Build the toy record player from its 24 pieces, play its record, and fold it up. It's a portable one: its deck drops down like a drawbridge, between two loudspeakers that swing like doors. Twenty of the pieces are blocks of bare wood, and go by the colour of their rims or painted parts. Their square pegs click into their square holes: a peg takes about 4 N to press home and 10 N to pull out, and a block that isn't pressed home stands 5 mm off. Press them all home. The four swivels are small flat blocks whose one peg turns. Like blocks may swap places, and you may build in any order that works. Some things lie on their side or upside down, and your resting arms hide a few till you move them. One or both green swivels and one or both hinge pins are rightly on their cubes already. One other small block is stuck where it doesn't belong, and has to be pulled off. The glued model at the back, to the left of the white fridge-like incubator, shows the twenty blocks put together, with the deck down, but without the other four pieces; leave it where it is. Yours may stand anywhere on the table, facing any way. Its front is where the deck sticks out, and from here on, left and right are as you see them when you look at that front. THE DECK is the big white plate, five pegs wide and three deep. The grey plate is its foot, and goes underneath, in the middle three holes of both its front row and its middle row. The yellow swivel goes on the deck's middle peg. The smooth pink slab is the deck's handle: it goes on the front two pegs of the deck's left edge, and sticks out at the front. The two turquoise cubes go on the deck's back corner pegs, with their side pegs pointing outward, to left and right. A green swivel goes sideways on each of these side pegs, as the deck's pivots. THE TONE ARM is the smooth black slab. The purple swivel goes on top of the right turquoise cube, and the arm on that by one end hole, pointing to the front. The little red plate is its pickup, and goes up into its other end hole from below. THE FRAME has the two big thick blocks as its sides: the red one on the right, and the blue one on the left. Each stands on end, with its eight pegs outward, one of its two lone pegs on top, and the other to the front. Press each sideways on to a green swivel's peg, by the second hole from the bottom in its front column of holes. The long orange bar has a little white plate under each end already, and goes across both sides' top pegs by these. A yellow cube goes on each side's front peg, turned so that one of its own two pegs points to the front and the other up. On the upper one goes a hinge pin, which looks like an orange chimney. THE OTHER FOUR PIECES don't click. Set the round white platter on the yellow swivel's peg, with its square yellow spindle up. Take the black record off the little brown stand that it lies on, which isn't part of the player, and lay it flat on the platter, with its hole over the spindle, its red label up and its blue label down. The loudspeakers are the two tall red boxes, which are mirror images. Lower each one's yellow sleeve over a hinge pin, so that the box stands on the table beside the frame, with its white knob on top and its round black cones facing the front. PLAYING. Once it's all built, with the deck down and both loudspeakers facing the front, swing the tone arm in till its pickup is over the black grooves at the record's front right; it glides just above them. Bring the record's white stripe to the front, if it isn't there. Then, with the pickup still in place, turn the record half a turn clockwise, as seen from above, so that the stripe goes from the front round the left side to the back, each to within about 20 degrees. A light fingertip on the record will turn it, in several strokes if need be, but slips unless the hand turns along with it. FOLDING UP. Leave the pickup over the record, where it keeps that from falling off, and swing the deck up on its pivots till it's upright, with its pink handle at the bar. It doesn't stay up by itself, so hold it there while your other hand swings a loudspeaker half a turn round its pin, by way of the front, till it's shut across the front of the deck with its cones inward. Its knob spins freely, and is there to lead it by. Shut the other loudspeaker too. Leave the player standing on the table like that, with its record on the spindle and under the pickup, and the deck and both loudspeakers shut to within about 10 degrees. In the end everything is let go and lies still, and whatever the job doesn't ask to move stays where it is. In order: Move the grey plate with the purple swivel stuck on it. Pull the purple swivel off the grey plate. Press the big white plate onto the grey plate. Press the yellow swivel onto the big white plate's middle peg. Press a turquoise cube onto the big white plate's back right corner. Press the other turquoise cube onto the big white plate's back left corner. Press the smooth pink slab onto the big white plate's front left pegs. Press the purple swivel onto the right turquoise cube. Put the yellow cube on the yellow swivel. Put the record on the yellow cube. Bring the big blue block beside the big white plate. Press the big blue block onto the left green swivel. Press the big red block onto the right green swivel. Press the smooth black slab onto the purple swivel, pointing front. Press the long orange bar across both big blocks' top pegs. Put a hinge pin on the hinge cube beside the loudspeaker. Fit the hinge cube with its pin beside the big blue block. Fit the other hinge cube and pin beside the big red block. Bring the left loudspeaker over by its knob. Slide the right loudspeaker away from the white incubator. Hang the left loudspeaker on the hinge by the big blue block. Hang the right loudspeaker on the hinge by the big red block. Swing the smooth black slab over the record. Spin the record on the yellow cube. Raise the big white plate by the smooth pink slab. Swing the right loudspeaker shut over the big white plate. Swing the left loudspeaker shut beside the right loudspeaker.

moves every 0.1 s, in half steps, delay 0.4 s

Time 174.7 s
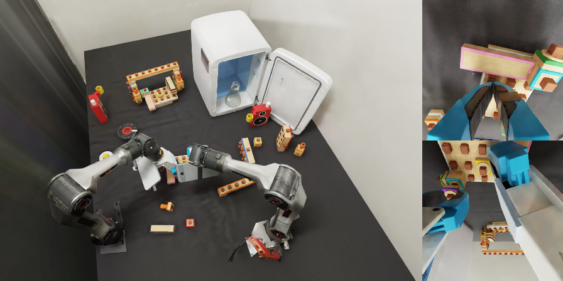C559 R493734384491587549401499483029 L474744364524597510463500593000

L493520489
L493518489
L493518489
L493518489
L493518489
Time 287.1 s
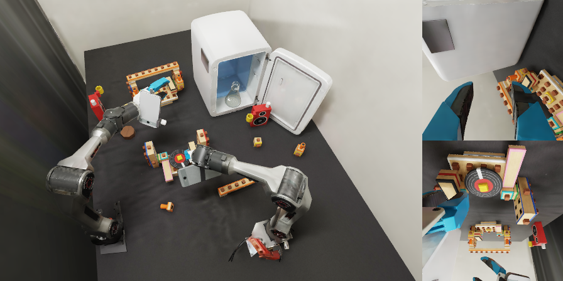C559 R489731379483587547405498469030 L458695437551534579469593480054

R502512501
R503512499
R503512499
R503512499
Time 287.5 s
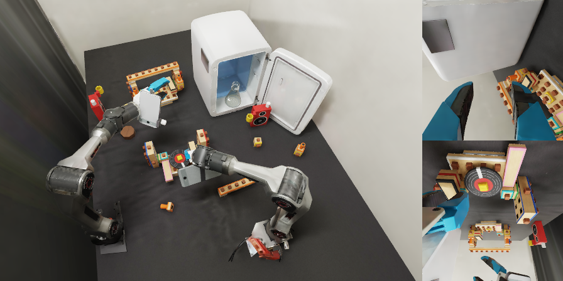C559 R489731379483586547405498469030 L458695437551534579469593480054

R503512499
R503510499
R503510497
R503510499
R503510499
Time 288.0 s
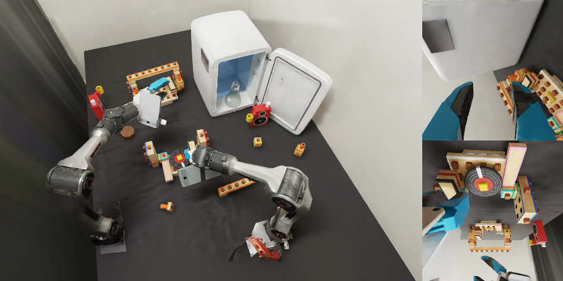C559 R489731380482586548405497469030 L458695437551534579469593480054

R503508499
R503508499
R503508499
R501508498
R501508498
R503506499
R501506498
R501494498
R501494498
R501494498
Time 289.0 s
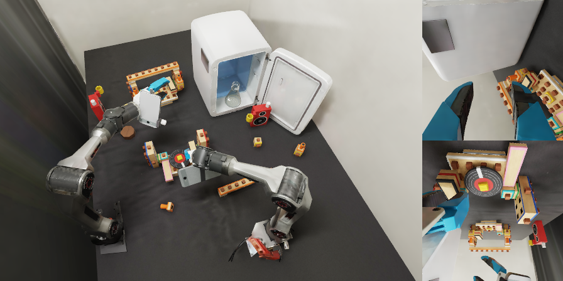C559 R489733380484587547405499469030 L458695437551534579469593480054

R501494498
R501494498
R501494498
R501494498
R501496498
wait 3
R500502500496500499490
R497508501
R504516500495502496490
R509526493492502493490
R515532489491502490490
R519538484489502489490
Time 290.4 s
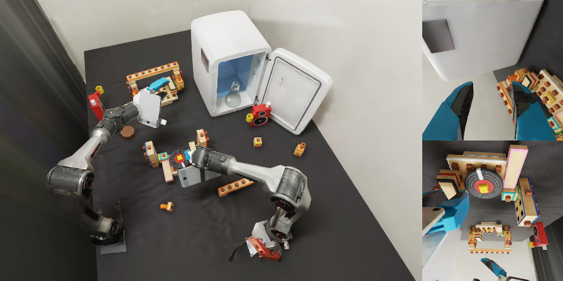C559 R489732380483587547405498470030 L458695437551534579469593480054

R525546479488504487490
R530552477487504484490
R534558472485506484490
R540564468484506481490
